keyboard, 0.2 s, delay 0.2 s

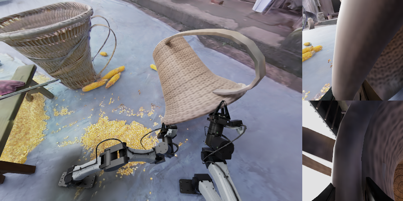R 328 438 343, 25 -59 77, 17 81 57, 28. L 105 701 387, -5 -7 100, 98 20 7, 21. Camera 900, 2 77 63, 100 -2 0

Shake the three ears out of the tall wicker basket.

R> d7 f5 s3 j1 x28 L> d3 f1 s2 x21
